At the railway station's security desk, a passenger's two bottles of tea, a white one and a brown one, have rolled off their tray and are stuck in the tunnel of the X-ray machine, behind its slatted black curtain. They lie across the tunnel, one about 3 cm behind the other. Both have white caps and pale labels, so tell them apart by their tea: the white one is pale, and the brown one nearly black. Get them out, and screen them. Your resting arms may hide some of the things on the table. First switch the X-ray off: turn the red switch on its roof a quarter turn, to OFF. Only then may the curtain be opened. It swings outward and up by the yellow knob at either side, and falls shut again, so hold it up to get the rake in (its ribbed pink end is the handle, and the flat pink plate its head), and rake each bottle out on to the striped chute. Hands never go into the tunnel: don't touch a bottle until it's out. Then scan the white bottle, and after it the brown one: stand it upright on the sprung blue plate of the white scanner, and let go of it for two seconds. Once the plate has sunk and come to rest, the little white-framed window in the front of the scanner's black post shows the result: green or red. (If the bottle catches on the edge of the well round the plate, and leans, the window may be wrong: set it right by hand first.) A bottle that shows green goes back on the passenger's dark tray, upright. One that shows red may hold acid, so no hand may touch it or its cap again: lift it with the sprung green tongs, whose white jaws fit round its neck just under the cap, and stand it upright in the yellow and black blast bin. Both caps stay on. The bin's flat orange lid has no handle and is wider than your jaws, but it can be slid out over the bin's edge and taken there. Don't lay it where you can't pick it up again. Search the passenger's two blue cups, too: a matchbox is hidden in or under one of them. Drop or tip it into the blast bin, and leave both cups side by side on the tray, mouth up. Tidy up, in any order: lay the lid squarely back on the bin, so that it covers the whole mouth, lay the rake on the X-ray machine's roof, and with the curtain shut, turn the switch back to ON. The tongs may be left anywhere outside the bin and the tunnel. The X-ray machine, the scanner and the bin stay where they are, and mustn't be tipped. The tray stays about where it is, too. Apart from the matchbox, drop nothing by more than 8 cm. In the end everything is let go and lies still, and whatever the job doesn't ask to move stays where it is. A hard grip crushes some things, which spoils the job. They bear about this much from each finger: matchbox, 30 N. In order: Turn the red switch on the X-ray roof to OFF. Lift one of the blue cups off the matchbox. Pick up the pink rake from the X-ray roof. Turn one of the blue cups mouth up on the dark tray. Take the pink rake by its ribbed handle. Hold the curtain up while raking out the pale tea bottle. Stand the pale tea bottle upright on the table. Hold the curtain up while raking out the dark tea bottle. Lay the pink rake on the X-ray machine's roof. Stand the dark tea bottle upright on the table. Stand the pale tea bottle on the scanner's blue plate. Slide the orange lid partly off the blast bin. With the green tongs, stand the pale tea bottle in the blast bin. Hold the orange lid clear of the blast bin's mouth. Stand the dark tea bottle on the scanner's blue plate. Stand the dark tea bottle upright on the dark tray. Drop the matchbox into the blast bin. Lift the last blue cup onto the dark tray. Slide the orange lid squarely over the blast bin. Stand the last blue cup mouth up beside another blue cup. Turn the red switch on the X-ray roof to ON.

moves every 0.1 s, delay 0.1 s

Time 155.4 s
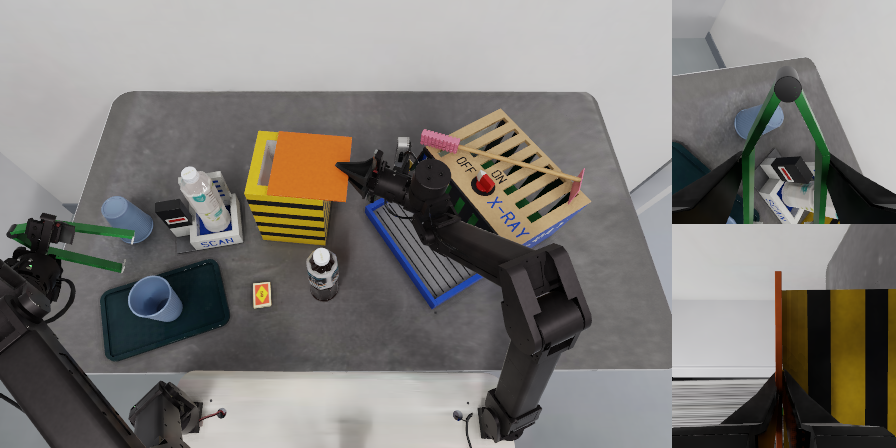C565 R499665358408499539499600502004 L387659318476559577535432564060

L522488514506514517500
R503491500499500498497 L521488514506513518500
R506481499498500496497 L522488514507513518500
R516474496498500493497 L522488513507513518500
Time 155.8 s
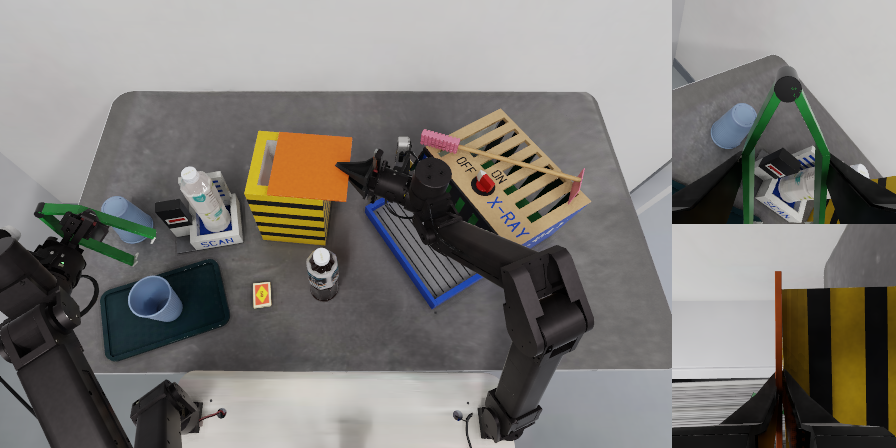C565 R499664357408501539501600499004 L398656323481548586563439548060

R524470493500500492497 L522488513508512518500
R519479495501500495497 L513490509506507512500
R521487492501499496497 L509491507505505510500
R527491488500499496497 L510492507505505510500
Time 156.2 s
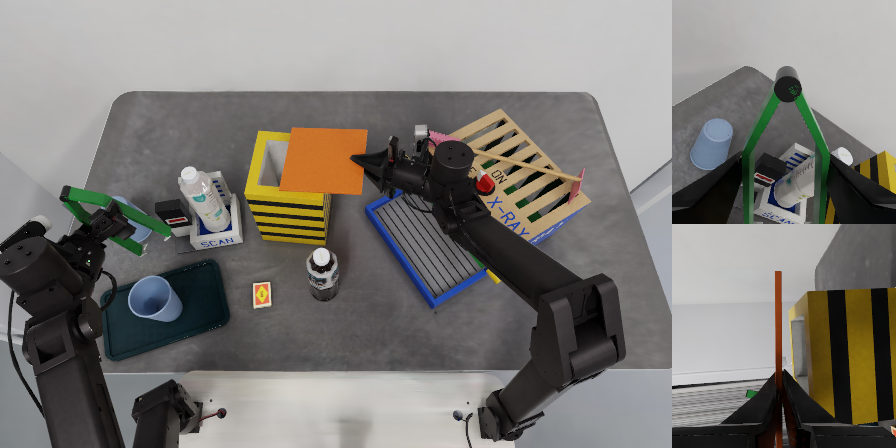C565 R506657355409510540509599495004 L405654327486539591579449534060

R535486486501499495497 L515492508505507511500
R523487491502499497497 L509492506504505508500
R522490489502499496497 L509492506505504508500
R527490487501499496497 L511492507506505510500
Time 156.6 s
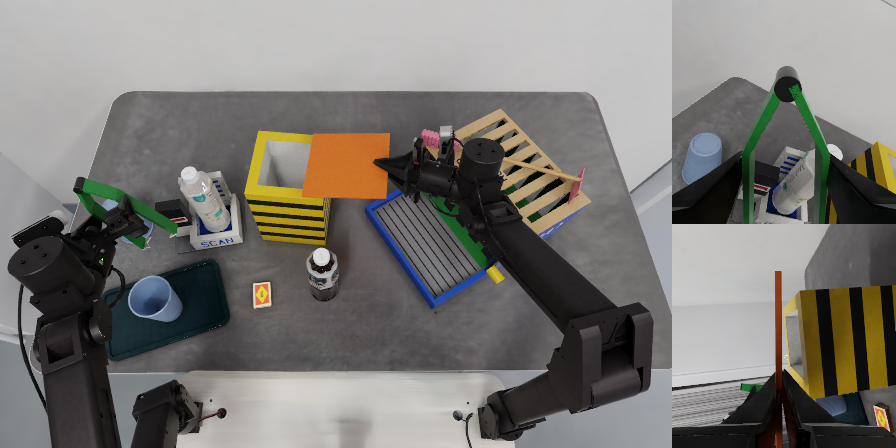C565 R516654351409516539514599492004 L409652330489533594586456525060

R536486485501499495497 L514491508506507511500
R524489489502498496497 L509491506505504508500
R523489488502498496497 L509492506505504508500
R527487486502498496497 L511492507506504510500
